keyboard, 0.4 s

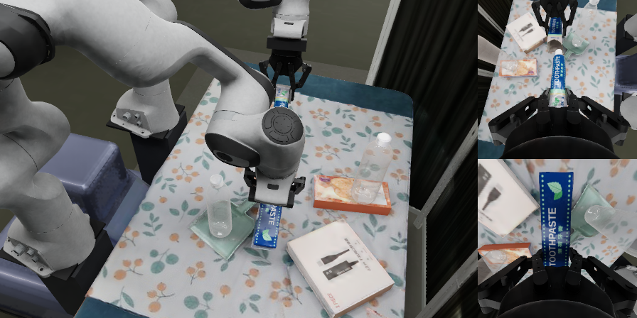R 83 768 602, 3 94 33, -98 -3 18, 51. L 114 668 838, -5 93 -36, -99 1 16, 33. Camera 903, 0 74 68, 100 0 0

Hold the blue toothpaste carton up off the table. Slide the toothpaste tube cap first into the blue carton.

R> x1 L> x33
